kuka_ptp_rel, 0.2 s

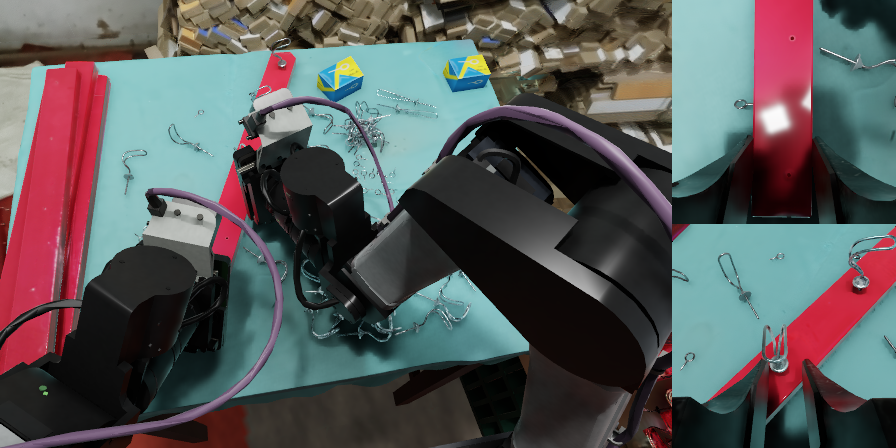R joints 34 114 35 65 9 5, 394 8 36, 88 41 -23, 41 -91 -5, 24. L joints -39 69 17 12 -15 -12, 242 78 23, 73 -28 -62, -35 -93 0, 39. Camera 51 -3 549, 43 -14 -89, -17 -98 7

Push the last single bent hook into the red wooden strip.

R: PTP_REL {A1 0.12, A2 -0.91, A3 -0.76, A4 -0.26, A5 0.06, A6 -0.02}
R: GRIP(24.8)
L: GRIP(34.3)
